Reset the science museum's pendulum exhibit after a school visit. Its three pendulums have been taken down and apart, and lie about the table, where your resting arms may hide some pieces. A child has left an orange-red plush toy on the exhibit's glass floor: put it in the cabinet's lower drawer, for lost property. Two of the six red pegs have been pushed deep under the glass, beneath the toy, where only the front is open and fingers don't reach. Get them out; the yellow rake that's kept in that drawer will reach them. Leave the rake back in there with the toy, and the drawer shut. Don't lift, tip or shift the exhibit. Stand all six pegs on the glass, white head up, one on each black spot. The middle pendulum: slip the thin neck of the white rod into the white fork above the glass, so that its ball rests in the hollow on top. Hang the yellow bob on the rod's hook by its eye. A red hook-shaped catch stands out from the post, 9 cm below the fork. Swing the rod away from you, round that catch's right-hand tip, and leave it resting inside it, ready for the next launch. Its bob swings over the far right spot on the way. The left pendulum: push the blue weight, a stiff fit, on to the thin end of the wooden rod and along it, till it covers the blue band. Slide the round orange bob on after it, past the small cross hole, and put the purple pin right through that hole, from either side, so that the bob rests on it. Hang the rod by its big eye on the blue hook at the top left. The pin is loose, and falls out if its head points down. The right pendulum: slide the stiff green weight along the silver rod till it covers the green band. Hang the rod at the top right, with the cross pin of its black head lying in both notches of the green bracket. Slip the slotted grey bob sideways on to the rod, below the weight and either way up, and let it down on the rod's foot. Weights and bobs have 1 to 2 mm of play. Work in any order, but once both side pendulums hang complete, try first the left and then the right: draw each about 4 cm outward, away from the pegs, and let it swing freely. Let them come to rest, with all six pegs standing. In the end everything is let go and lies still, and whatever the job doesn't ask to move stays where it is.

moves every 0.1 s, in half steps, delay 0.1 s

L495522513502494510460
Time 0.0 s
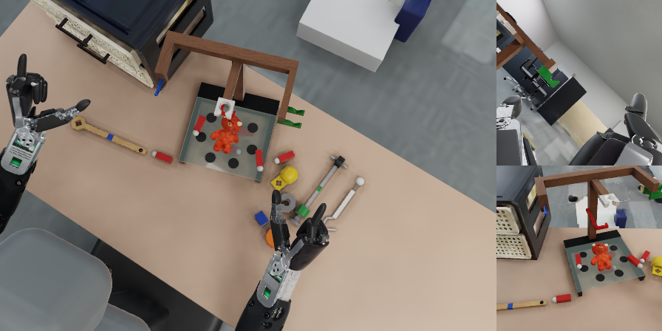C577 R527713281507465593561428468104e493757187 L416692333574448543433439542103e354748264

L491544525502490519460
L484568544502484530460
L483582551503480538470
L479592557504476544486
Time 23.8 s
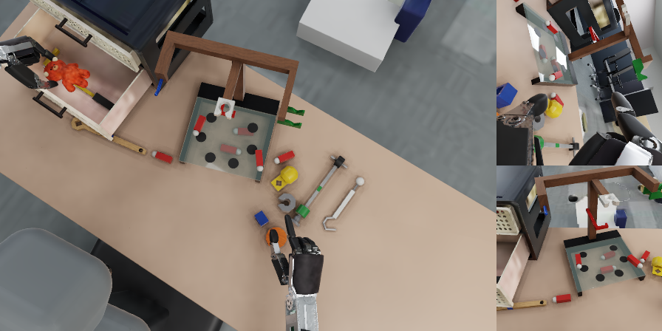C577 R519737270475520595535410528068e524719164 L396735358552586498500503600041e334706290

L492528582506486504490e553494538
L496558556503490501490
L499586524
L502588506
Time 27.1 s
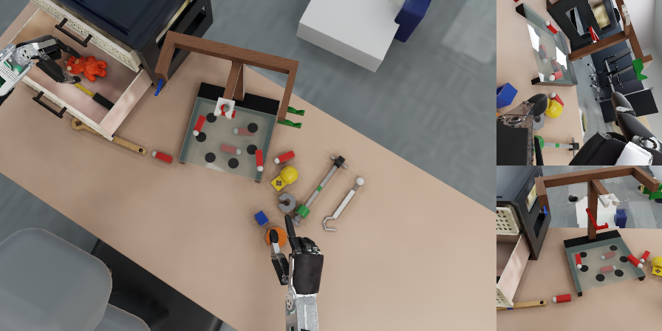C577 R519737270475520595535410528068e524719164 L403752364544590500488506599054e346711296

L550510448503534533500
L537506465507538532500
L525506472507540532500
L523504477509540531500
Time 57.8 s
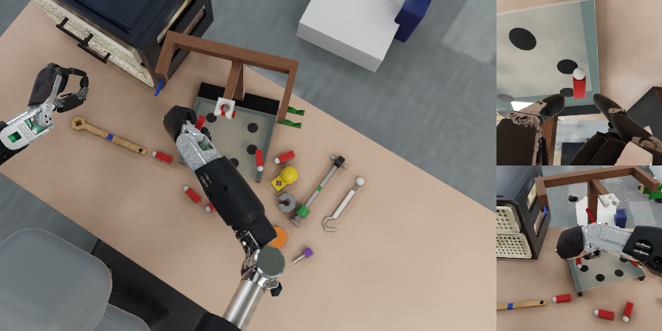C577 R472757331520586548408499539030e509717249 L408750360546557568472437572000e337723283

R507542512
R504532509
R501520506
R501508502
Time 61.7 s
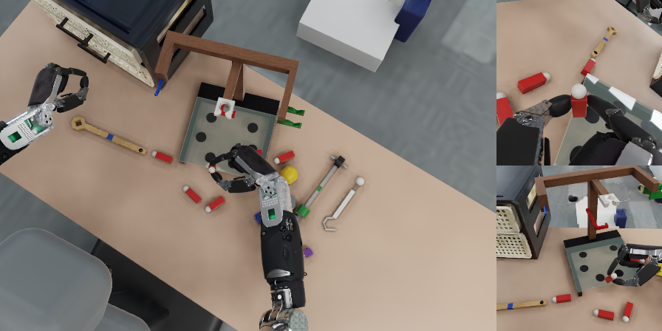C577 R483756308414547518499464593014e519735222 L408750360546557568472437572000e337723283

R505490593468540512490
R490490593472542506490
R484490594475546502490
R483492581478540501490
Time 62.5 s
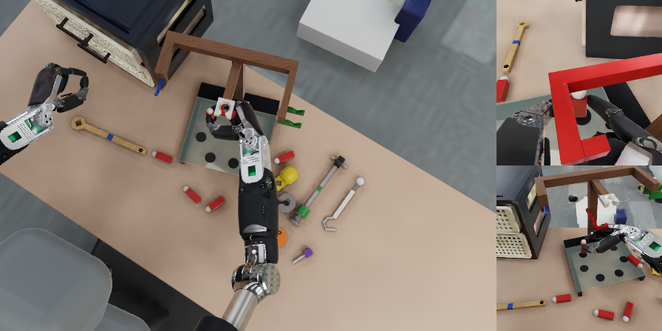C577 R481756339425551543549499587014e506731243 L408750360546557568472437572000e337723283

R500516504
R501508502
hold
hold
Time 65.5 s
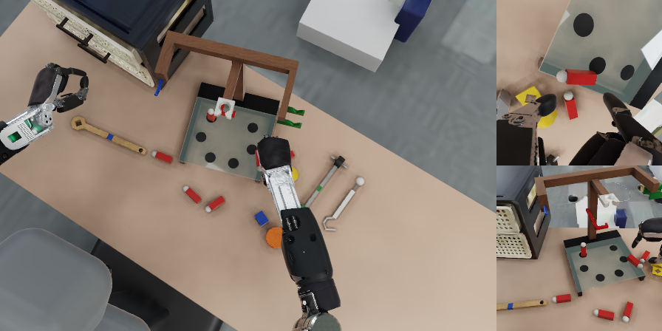C577 R514755309504594534472469591051e533712220 L408750360546557568472437572000e337723283

R527512476498480451500
R526514474498480451500
R524514475499482452500
R525514476498484455500
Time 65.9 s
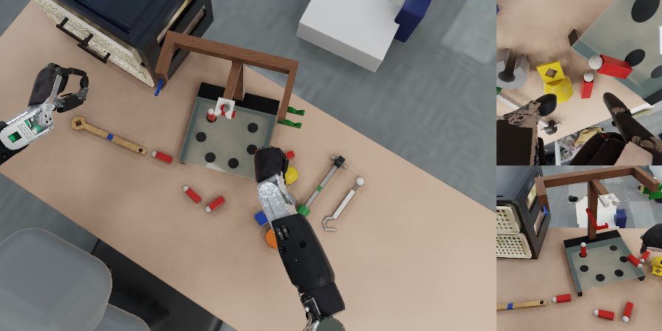C577 R520758304533587536451484585051e534707218 L408750360546557568472437572000e337723283

R518512481498486466500
R513508486499490477500
R509506490499494483500
R506504493499496487500
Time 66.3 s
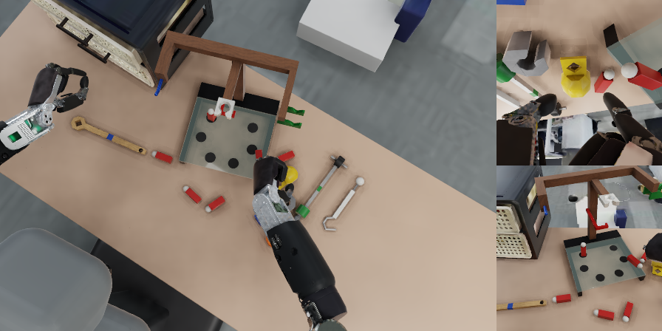C577 R523760301549578539441497581051e535705217 L408750360546557568472437572000e337723283

R503502497499498494500
hold
hold
hold
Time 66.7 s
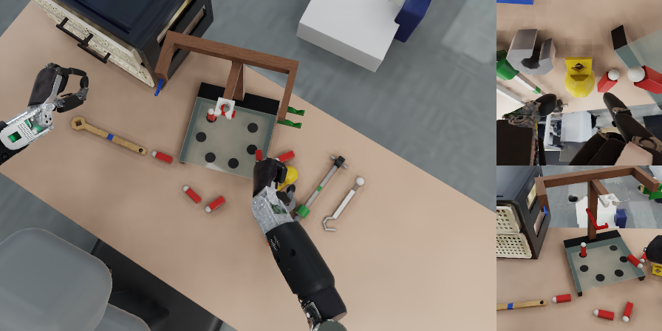C577 R524760300552576540440499580051e535705217 L408750360546557568472437572000e337723283

R506514504
R512528508
R513536510
R511536511
R508528508
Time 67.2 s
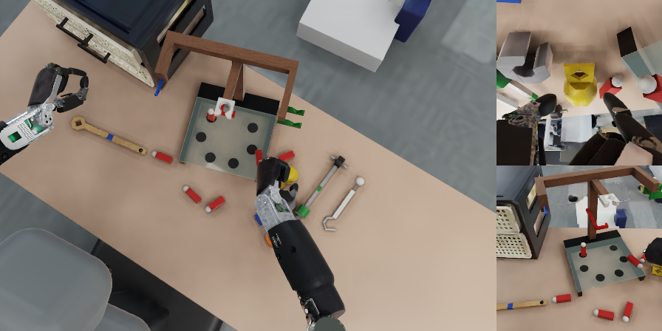C577 R527765302552576540440499580051e534707218 L408750360546557568472437572000e337723283

R506520504
R503510501
R500504500
hold
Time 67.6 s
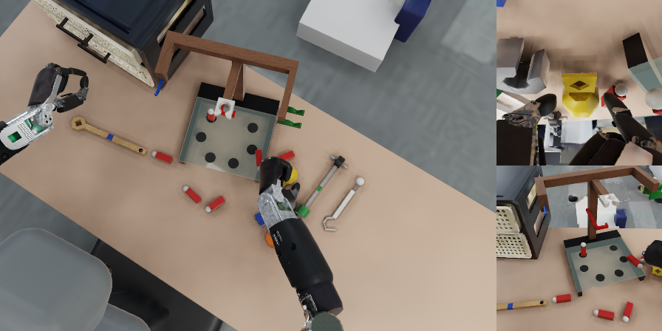C577 R528768303552576539440500580051e534709219 L408750360546557568472437572000e337723283

hold
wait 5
R498502501500500500460
R498500501500500500460
R500500500500500500468
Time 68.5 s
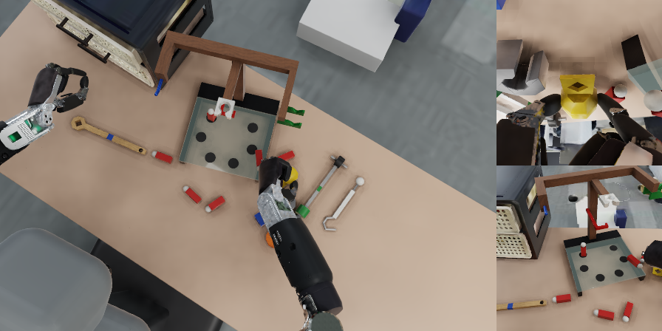C577 R527768303552576540440500580037e533709219 L408750360546557568472437572000e337723283

R500500500500500500468
R500500500500500500468
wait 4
R500482500
R500466500
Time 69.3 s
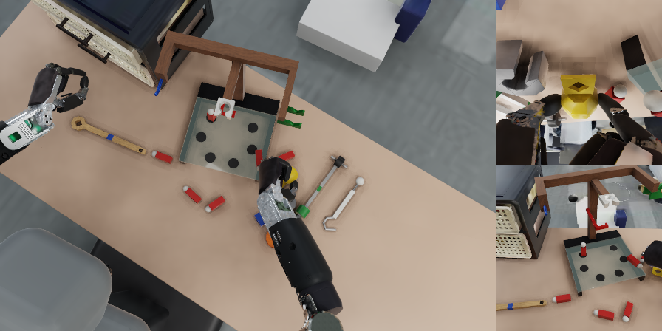C577 R527768303552576539440500580037e534709219 L408750360546557568472437572000e337723283

R511456491502510514490
R520458481502520530490
R530470474502528536490
R531484471502532540490
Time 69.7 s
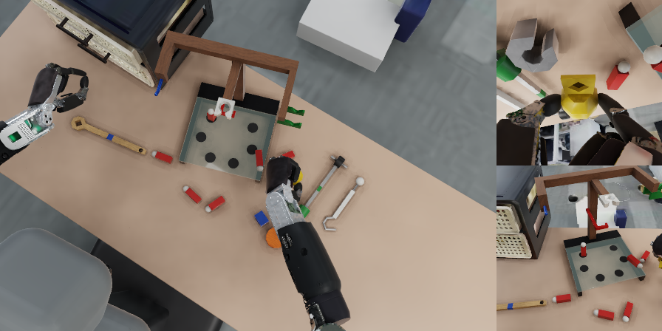C577 R530760300544583535449491585037e536706214 L408750360546557568472437572000e337723283

R534488468501534543490
R535488470501534543490
R535490470501534543490
R535492470503534542490
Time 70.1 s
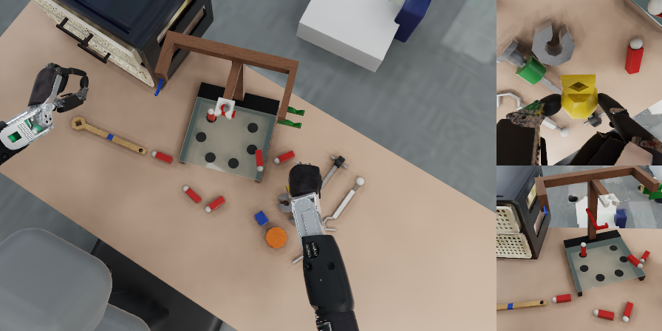C577 R536758294522594527476478595037e537705207 L408750360546557568472437572000e337723283

R536494467505534541490
R538494466503534542490
R540498466505534541490
R540500466507534541490
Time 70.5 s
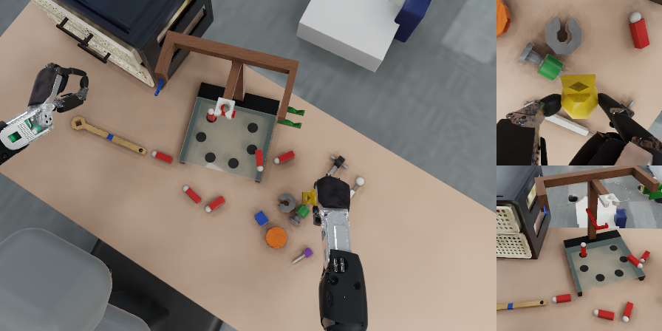C577 R543757287498596527508473596037e538705199 L408750360546557568472437572000e337723283

R540502466507536543490
R540504466507536541490
R539508464508536540490
R540508466510536539490
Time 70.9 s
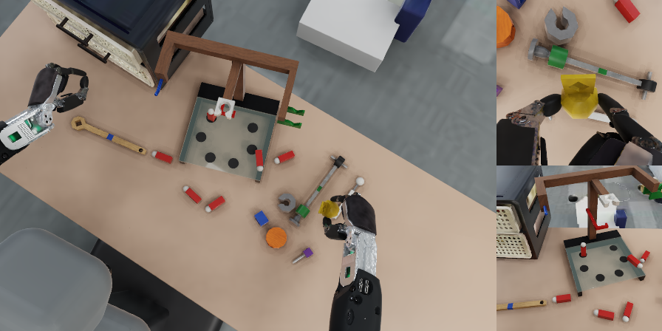C577 R550757280476590536541476588037e538706193 L408750360546557568472437572000e337723283

R542510465510536539490
R542510465510536539490
R539512464510536539490
R537514465510534539490
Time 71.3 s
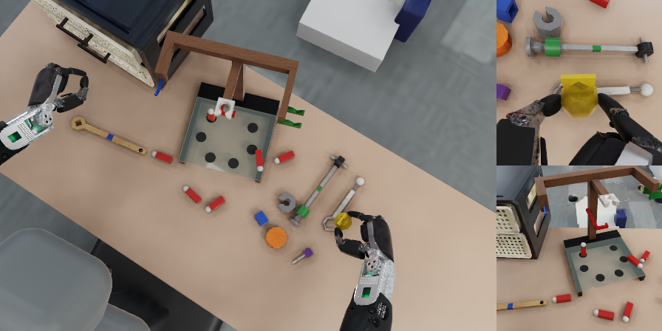C577 R559759273462577551568486572037e536708187 L408750360546557568472437572000e337723283

R531520471507528532490
R525526476506522524490
R514528487504512514490
R505530496501504506490
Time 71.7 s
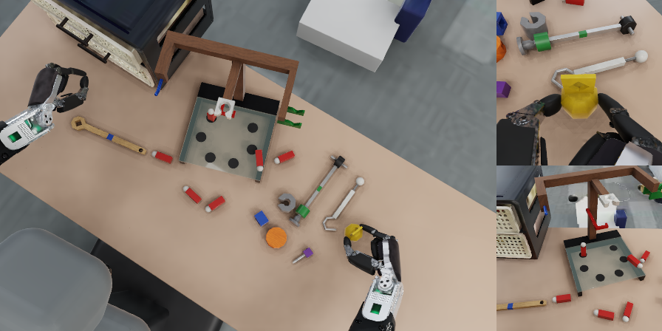C577 R564764268458566562582498557037e535712185 L408750360546557568472437572000e337723283

R501522502
R498518501
R498508501
hold
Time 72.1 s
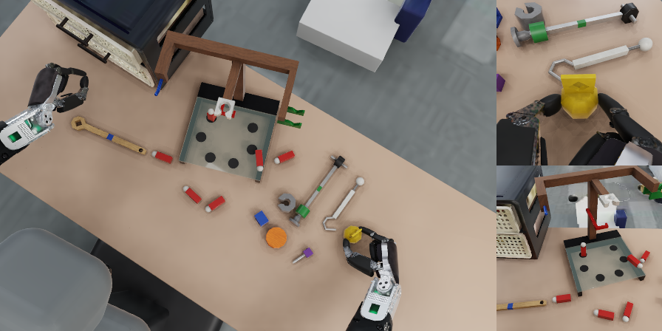C577 R565768267457565563582500557037e534715186 L408750360546557568472437572000e337723283

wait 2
R501502502500500500524
R501504502499500498524
R500504500499500498520
R500500500500500500506
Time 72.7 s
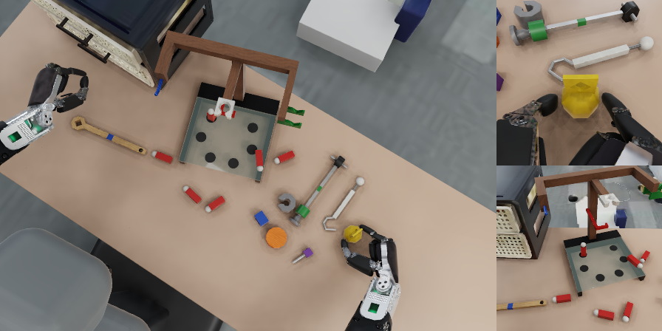C577 R565768267457566562582500557049e534716186 L408750360546557568472437572000e337723283

hold
hold
R505486491
R511474485
R520450476500496496500
